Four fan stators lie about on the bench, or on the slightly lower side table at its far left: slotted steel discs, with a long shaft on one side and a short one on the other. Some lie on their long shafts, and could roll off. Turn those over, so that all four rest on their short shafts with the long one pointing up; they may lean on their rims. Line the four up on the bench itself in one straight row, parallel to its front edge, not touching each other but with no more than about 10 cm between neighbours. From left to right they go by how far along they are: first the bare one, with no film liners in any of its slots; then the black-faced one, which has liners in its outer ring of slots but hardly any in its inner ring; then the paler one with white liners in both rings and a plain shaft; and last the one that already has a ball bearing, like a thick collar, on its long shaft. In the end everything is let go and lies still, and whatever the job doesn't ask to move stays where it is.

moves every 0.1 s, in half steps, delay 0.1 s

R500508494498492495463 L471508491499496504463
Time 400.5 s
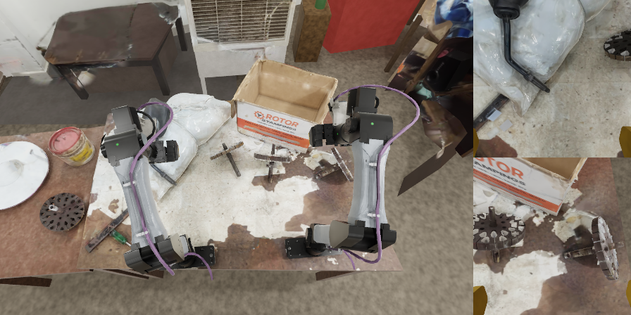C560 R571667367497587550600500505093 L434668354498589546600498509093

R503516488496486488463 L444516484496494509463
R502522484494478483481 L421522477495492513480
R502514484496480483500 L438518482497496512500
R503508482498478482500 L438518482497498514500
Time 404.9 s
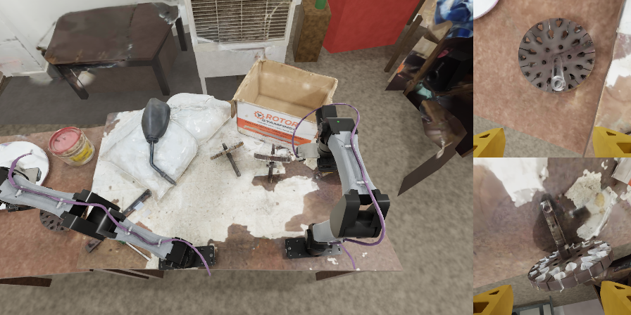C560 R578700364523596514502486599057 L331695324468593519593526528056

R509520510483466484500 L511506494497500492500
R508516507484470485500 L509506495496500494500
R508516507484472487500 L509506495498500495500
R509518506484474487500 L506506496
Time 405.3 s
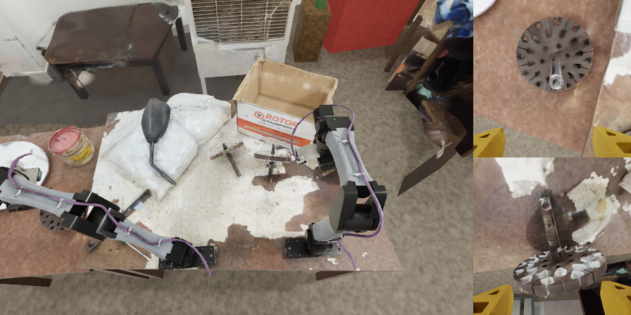C560 R579703366526596511487492599057 L332695324469593519593525528056

R509516506484476487500 L506506496
R506510502487482490500 L506506496498500495500
R505506498490488492500 L506506496
R503502497492492493500 L506506496
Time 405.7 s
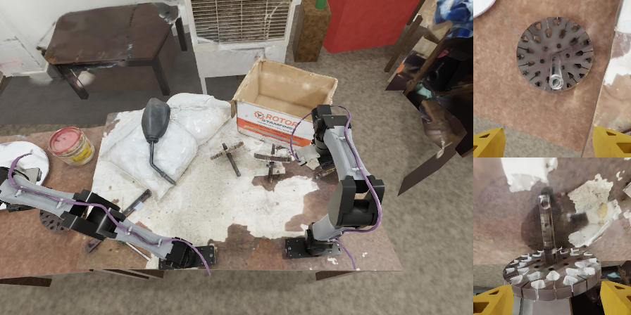C560 R580705368528595510478497597057 L332695324469593519593525528056

R501500496494494493500 L506506496
R502502494493494495500 L506506496
R502502494493494495500 L506506496
R502502494493494495500 L506506496
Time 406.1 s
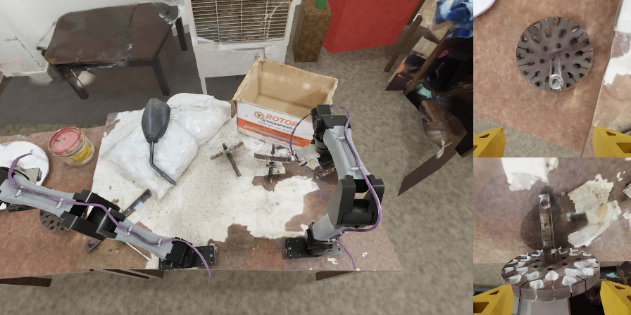C560 R580705368529595510477497597057 L332695324469593519593525528056

R502502494493496495500 L506506496
R502502494493496495500 L506506496
R502502494493496495500 L506506496
R502502494493496495500 L506506496
R502502494493496495500 L506506496
R502502494493496495500 L506506496
R510530496493496495500 L506506496
R519558495494496498500 L506506496
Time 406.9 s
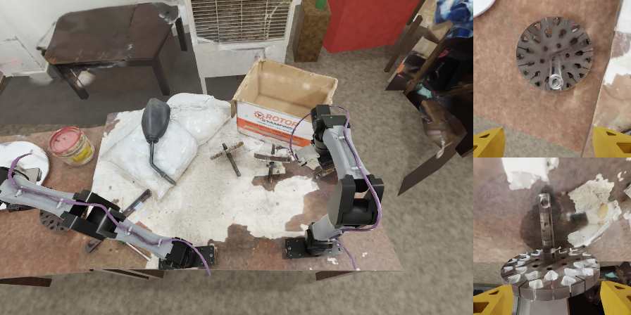C560 R580705368530595509476498597057 L332695324469593519593525528056

R521568496 L506506496
R525576501 L504506495
R527576513506498500500 L501506496
R527570513506498500500 L501506498
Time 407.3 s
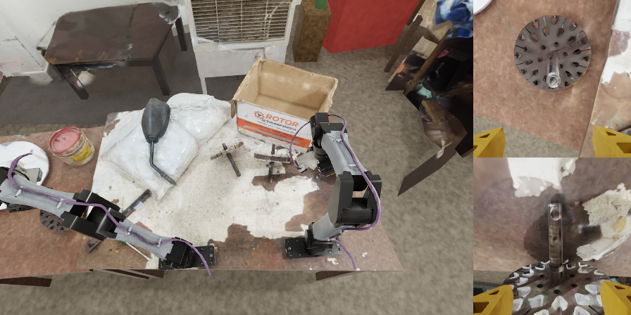C560 R582715366530595506474502597057 L333695323470594518593524528056

R526574515506498500500 L499508497
R527570519508498501500 L499506497
R526568517506498500500 L498506499
R517546516506498502500 L498506499
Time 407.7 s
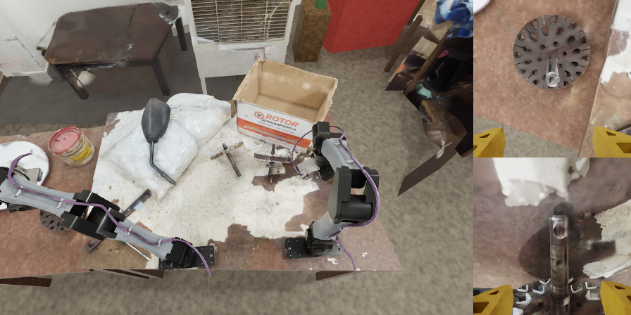C560 R586727367531595507473502596057 L333695323471594518593524528056

R515536517506500502500 L498506499
R514534514506500502500 L498508499
R513538505 L499508497
R513538501 L499506497
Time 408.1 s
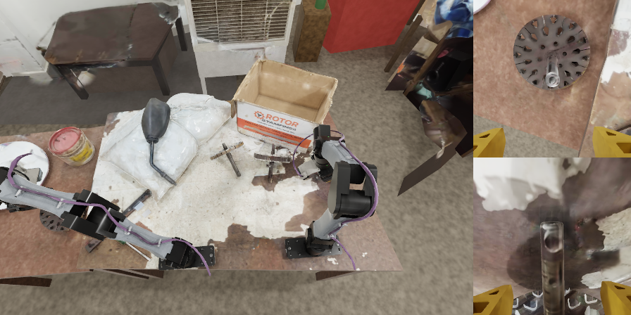C560 R588734369531595509472501596057 L333695323471594518593524528056

R510530502 L498504499
R509526504 L498504499
R508524501 L499504497
R507526499 L501504498
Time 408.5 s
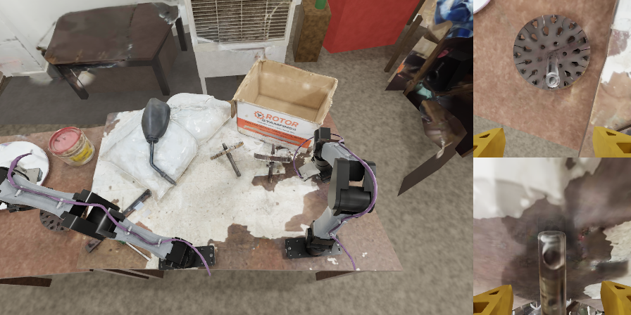C560 R589737370532594509472500596057 L333695323471594518593524528056

R508526497 L501506498
R506522496 L501504498
R504516495 L501504498
R502510494 L501504498
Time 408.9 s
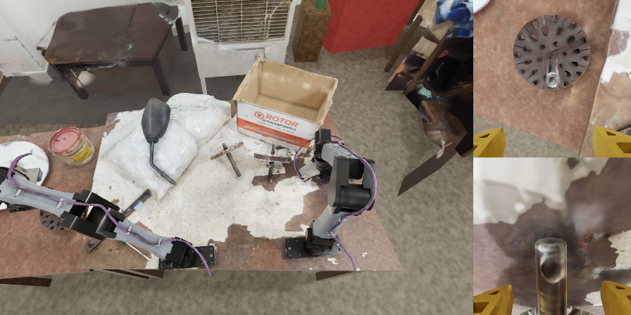C560 R590739370532594509472500596057 L333695323471594518593524527056

R502510494 L501506498
R503510493 L501506498
R501510492 L501504498
R501510492 L501504498
R502510490 L501504498
R502510490 L501504498
R502510490 L501506498
R501508492 L501506498
R501508492 L501504498
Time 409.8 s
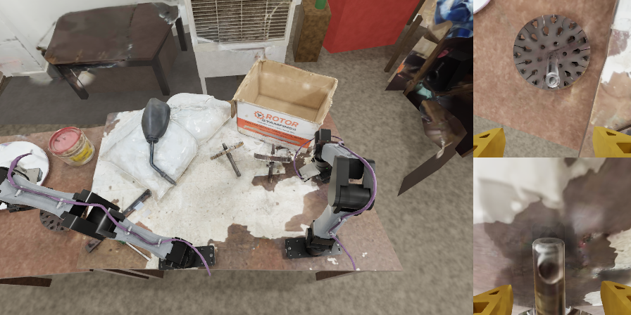C560 R590739370532594510472499596057 L333695323471594518593524527056

R500508494 L501504498
R499508493 L501504498
R499508493 L501504498
R498508495 L501504498
R498506495 L501504498
R498506495 L501504498
R498506495 L501504498
R498506495 L501504498
R498506495 L501504498
R499506497 L501504498
L501504498
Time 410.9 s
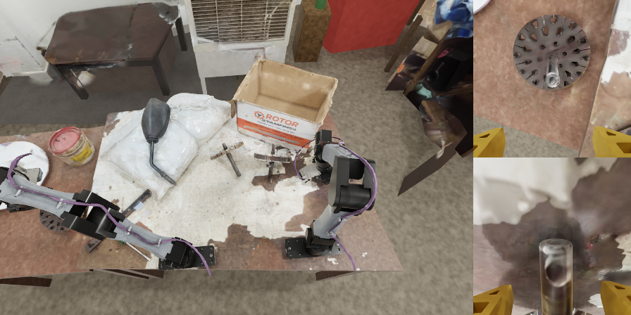C560 R591740369532594509473500596057 L333695323471594518593524527056

L501504498
L500504500
L500504500
R498502499499500502460 L500504500
R500500500500502500460 L500504500
